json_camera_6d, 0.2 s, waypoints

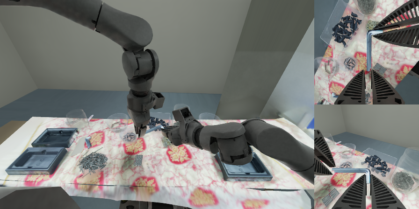R 33 120 604, -43 10 90, 85 -29 43, 11. L -81 132 570, -12 72 68, 52 63 -58, 19. Base. Camera 557, 0 -84 -54
{"right": {"position": [0.033, 0.120, 0.604], "rotation": [-0.299, -0.954, -0.038, 0.854, -0.285, 0.435], "gripper": 0.011}, "left": {"position": [-0.081, 0.132, 0.570], "rotation": [0.845, -0.288, 0.451, 0.522, 0.627, -0.578], "gripper": 0.019}, "base": [0.000, 0.000, 0.000]}

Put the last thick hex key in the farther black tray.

{"right": {"position": [0.042, 0.121, 0.603], "rotation": [-0.302, -0.952, -0.042, 0.853, -0.290, 0.433], "gripper": 0.000}, "left": {"position": [-0.105, 0.137, 0.565], "rotation": [0.785, -0.341, 0.518, 0.608, 0.586, -0.535], "gripper": 0.020}, "base": [-0.001, 0.001, 0.000]}
